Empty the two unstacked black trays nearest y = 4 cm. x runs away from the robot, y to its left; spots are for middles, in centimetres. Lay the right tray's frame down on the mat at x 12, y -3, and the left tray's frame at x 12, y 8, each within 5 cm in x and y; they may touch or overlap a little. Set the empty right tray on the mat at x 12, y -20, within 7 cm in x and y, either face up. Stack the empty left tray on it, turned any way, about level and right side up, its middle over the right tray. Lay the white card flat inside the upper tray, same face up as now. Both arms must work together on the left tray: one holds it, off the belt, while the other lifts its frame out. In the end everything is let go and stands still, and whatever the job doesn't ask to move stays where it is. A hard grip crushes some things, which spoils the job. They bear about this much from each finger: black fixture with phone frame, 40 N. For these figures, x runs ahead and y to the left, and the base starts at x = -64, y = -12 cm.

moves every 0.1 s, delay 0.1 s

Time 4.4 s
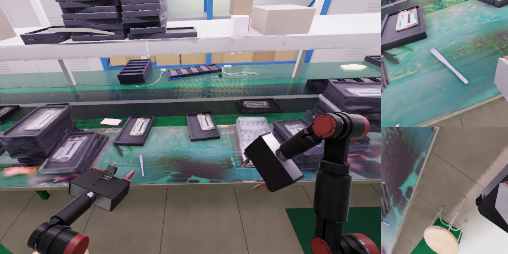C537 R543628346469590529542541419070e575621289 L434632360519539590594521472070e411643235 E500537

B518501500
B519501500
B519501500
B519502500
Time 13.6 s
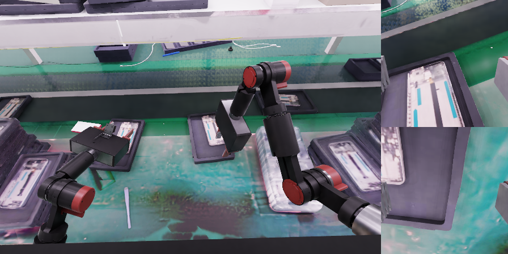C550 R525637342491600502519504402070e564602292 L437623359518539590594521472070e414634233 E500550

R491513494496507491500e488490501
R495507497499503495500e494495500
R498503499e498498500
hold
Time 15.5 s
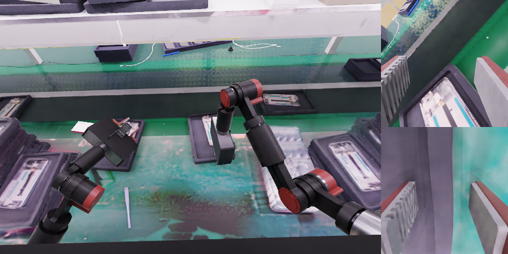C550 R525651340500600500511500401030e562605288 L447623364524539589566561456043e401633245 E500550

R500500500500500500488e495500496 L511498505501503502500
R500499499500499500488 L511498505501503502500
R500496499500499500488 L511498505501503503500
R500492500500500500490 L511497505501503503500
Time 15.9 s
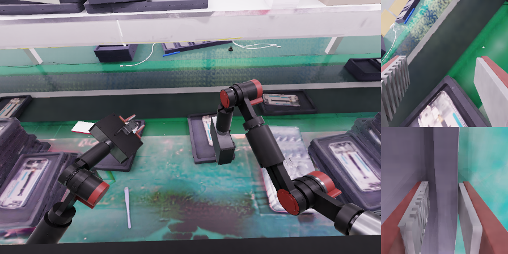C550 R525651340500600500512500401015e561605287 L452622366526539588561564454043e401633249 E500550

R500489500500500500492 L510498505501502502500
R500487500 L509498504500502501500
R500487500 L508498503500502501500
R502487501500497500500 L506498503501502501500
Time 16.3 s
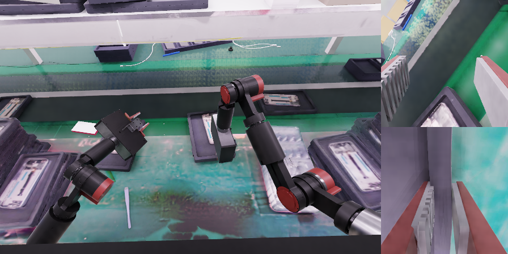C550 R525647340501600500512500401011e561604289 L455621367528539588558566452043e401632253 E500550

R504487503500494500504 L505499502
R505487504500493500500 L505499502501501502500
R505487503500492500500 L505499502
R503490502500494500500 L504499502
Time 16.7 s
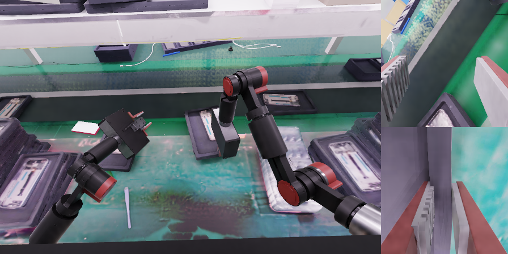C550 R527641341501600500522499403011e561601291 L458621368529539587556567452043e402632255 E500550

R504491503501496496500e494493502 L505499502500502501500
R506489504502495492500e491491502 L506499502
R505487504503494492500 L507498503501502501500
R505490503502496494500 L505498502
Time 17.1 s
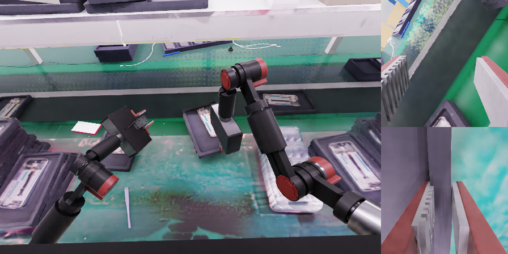C550 R529637342507600501528499404011e560598293 L460621369530539587554568451043e402631256 E500550

R506491504502495493500 L505499502500501502500
R507489505503493491500 L507499503501502502500
R506489505504493490500 L508498503
R507490506505493490500 L508497503501502502500
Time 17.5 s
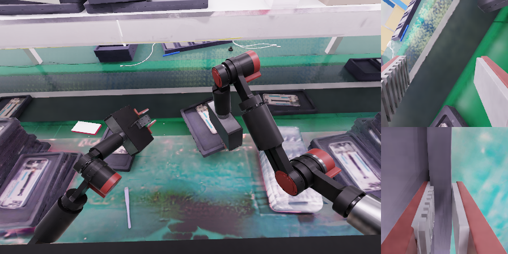C550 R532632344520598508538499408011e559595295 L463620371532538587551570450043e403631259 E500550

R507489507505493489500 L509497503501502503500
R506491506504494491500e491497496 L507498503
R506491507505493491500e491500494 L508498503501502502500
R507491507506492490500 L510497503501503502500
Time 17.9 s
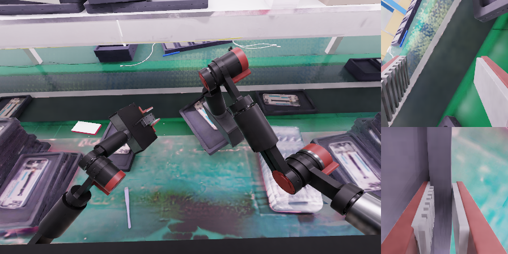C550 R535628346532594516547499412011e557593295 L466619372533538586548572450043e404630261 E500550

R505494506504495492500 L507498503
R505495507504493493500 L507498503501501502500
R506492509506488492500 L510497503501502503500
R504495506504493495500 L507498502
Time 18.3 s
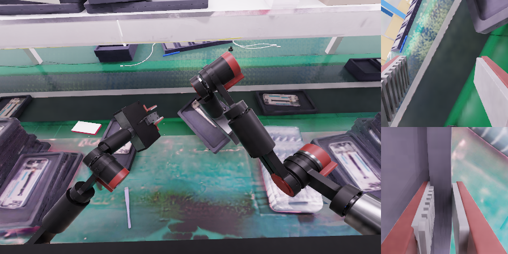C550 R537625349541587529560499420011e556595293 L470618373534538586544574449043e405629264 E500550

R505496507504493495500e500509493 L507498503501502501500
R507493510506488493500e502514491 L511497504501502502500
R506494510507487493500 L512496503501502503500
R505495509507489493500 L510496503501502502500
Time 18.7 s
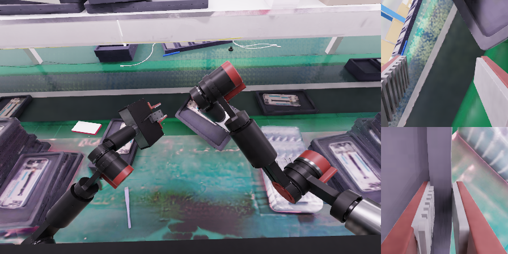C550 R539623353542580542571499430011e558599291 L474617375536538585540576449043e407628267 E500550

R504497506505493496500 L507497502
R503497505504494497500 L505496502501501501500
R503497506504493497500e503510492 L506494502501502502500
R502498506504494497500e501511491 L506494502
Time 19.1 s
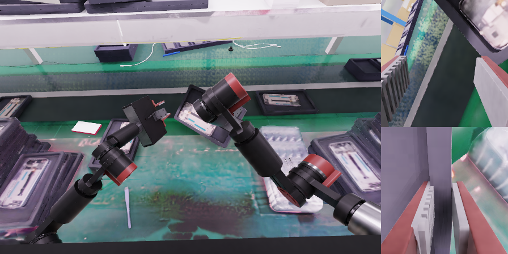C550 R541621356542574553579499439011e562603290 L477615376537538585538578449043e408627270 E500550

R502499505504495497500 L505494502501501501500
R502498503503497498500 L503496501
R501494503503497499500 L501493500
R501489505503495498500 L501489500
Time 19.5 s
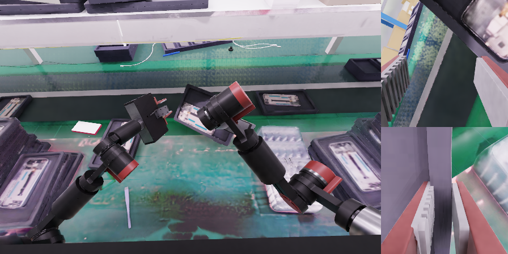C550 R542621357541571558582499443011e563606288 L478613376537538585536578449043e409625272 E500550

R502487506504494497500 L500486500
R502486506505494498500e503505496 L500486500
R502489505504495498500e500505495 L500490500
R501496502 L500495500
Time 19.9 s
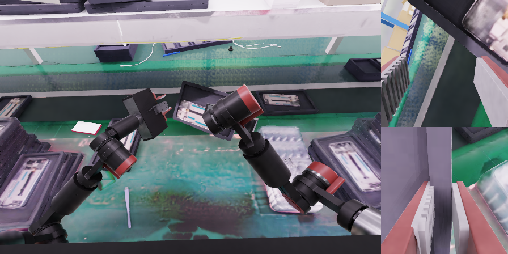C550 R542615360537565566588498452011e565608288 L478608376537538585536578449043e410624275 E500550

hold
hold
hold
R512490514507501497500e509500505
R537468543521502490500e532501516
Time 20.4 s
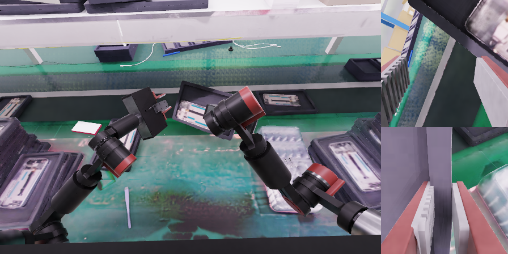C550 R544613362539561569588499452011e569608289 L478608376537538585536578449043e410624275 E500550

R552450559529501484500e550501522
R542456545523500485500e543499517
R519480518510500493500e520500507
R504496503
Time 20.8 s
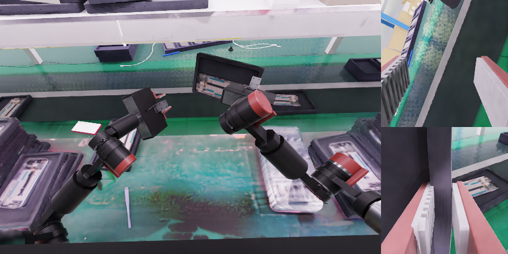C550 R560598380547531583587499451011e581608295 L478608376537538585536578449043e410624276 E500550

hold
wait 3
L508500503501502503500e506498504
L528497511505506510500e521492512
L551492518509511518500e537484520
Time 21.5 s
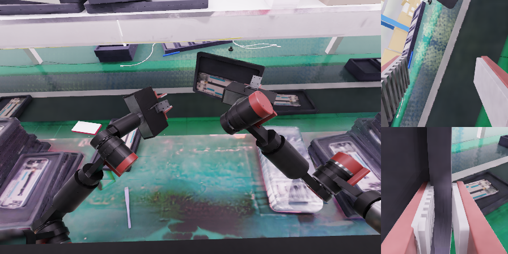C550 R560599380547531583587499451011e582608295 L481608377537538584531581450043e413622277 E500550

L567486519512515523500e547477524
L570482515513516523500e547473522
L561481509511514519500e540474517
L541485504508509512500e527481511
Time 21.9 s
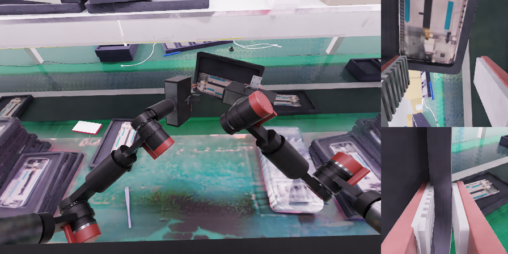C550 R560599380547531583587499451011e582608295 L511602385543538582488592463043e430614286 E500550

L515493501503503504500e510493504
L503499501
hold
hold
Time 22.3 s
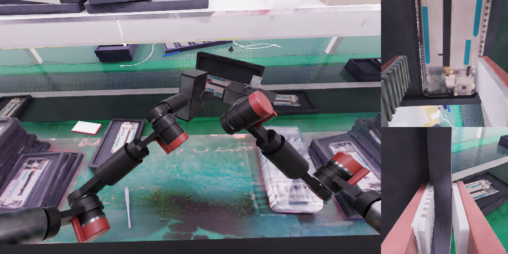C550 R560599380547531583587499451011e582609295 L517599385545537581483593467043e435610288 E500550

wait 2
R498499497505500497500 L502502502500501501500
R496499493509500495500 L503505504
R495500490511500493500 L503505505501501501500
R493500489513500492500 L504505506
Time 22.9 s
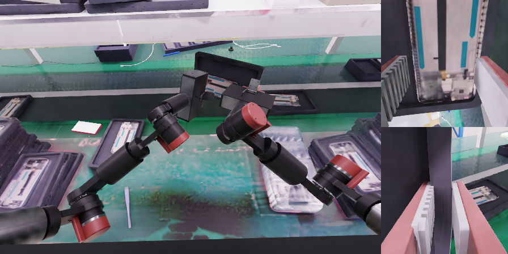C550 R558598378549517586587500451011e582611292 L518601386545538581481593467043e435610289 E500550

R496500493508500495500e498512486 L502503504
R496500493508500494500e497513485
R494502490512500492500 Le505502495
R495502493508500495500 Le505502495
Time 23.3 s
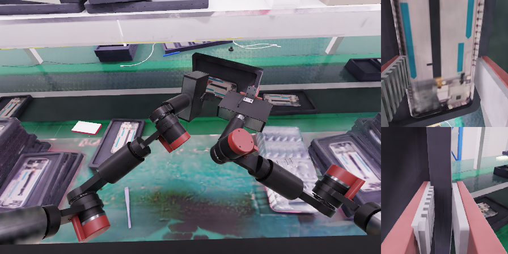C550 R556597374549498587587500451011e583616287 L517602388545538581480593468043e435609289 E500550

R496501493508500495500 L501499500
R494501490512500493500e496512482 L500501500
R495502491510501493500e494514479
R496503493508501495500
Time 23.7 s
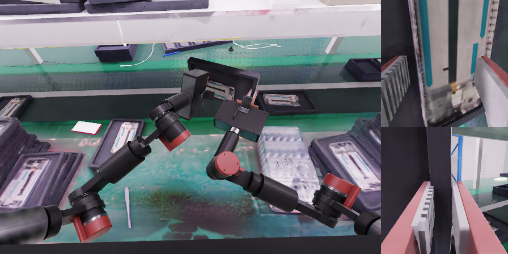C550 R554599371549482585587498450011e583619283 L518601388545537581481593468043e436609288 E500550

R498502496504500497500
Re499503495
Re496504492 L499504499500501500494
L498508497500501500494
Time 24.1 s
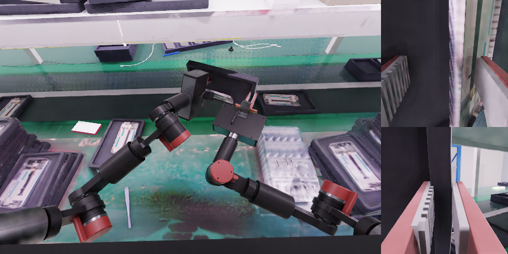C550 R554599370548477585587498450011e582621280 L518602388546537581481593468040e436610287 E500550

L498511496500500500490e501508491
L498511496500500501492e502508490
Re493506487 L497512497500500500490
Re491506485 L497511497500500500492
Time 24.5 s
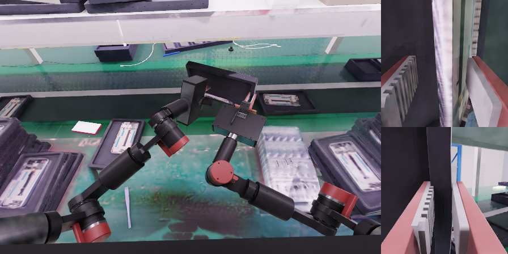C550 R554599370548477585587498450011e581622278 L517606386546537581480593469028e435613285 E500550

L497511496500500500492
L498510496500500500494
L498510497500500500493
L498509497500500500494
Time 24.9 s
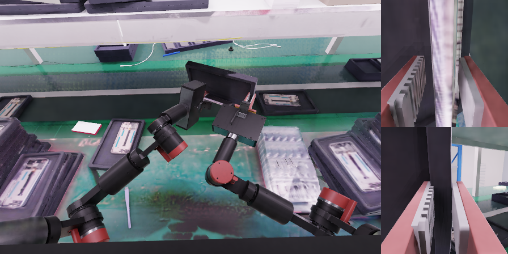C550 R554599370548477585587498450011e580623275 L516611385546537581480593468019e434615282 E500550

Re494503491 L499505498500499500489
Re495503492 L500501500500499500490
L500500500500500500493
L500499500500500500495
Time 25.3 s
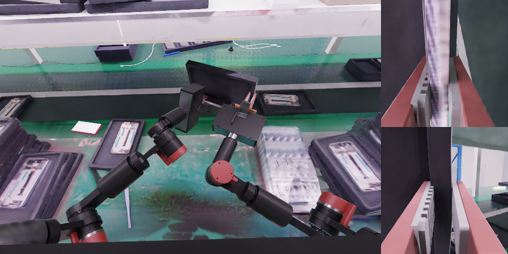C550 R554599370548478585587498450011e579624274 L515612385545537581481593468008e434616281 E500550

L500500500500500500495
L500500500500500500495
L497499496500500500504
L495498491
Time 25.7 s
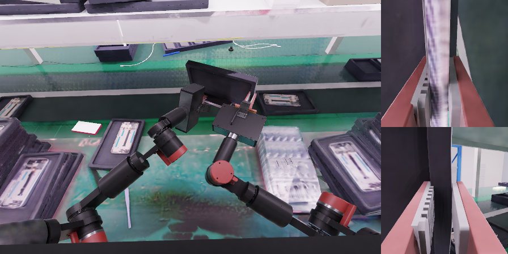C550 R554599370548477585587498450011e579624273 L515612384545537581481593468008e434616281 E500550

R502500503499500501500 L492499493
R503500506 L489500497
R505500508496500502500 L488499499
R506499510494500503500e497499500 L488498500e496504496
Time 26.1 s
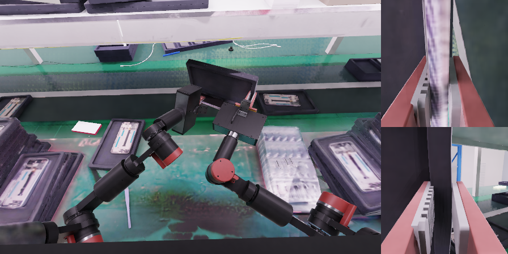C550 R554599371548480585587498450011e578624274 L512611382545537581481593468008e432618280 E500550

R505499509494500504500 L490494500e499502498
R504499508493500505500 L492490500
R504499508492499505500 L492488500
R503499505496499503500 L495493500
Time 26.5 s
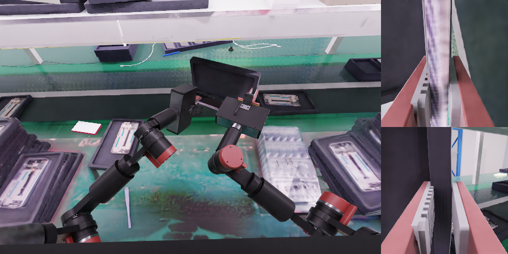C550 R557599375549493587587498451011e577623274 L507609381546538581481593468008e430619279 E500550

R502499502497500502500 L497493499
R502499503496500503500 L496488498
R502498504496500503500 L496486498
R502498503495500503500 L496488498
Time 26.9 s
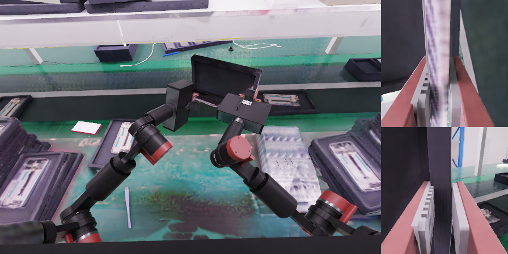C550 R557598377549499587587498451011e576622275 L506605381545538581481593467008e429618281 E500550

R502498503496500503500 L496487498
R502498503497500502500 L496488499
R501498502497500502500 L497491499
R501495501497500502500 L497489499
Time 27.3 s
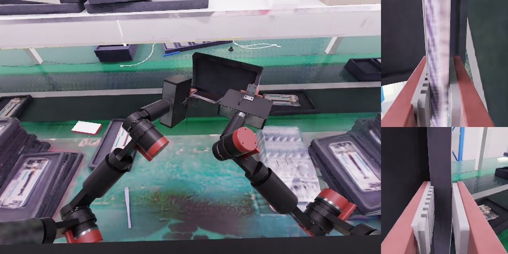C550 R558597378549506587587499451011e574620277 L504600380545538581480593468008e429617283 E500550

R501492501497500502500 L497487499
R501492501497500502500 L497486498
R500491501497500502500 L497487498
R500491501497500502500 L497486498
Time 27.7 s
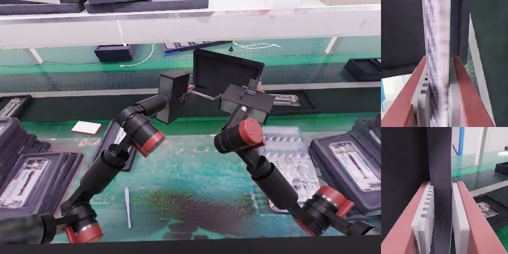C550 R558594378549511587587499451011e573619278 L502595379545538581480592468008e429615284 E500550

R501491501497500502500 L497486498
R501493500 L498489499
R500497500 L500495499
hold
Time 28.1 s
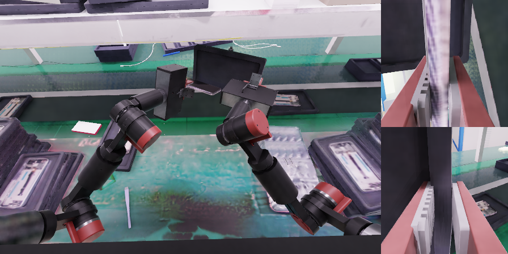C550 R559591379548514586587499451011e571617280 L501591379545538581480592468008e430613286 E500550

hold
hold
L500502499499500499500e498500501
L499507496495500496500e496501501
L499514492490500493500e494501501
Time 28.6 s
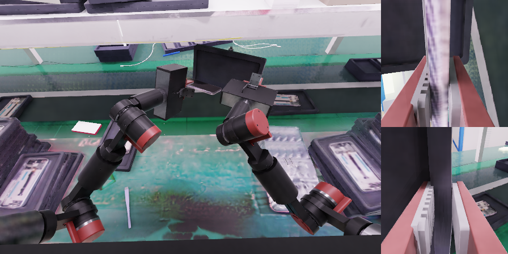C550 R559591379548514586587499451011e571617280 L502591378546538580482592466008e430613286 E500550

L500520486485499490500e491502501
L499524481481499488500e488502502
L499528476477499487500e485502502
L498530471474498487500e483502502
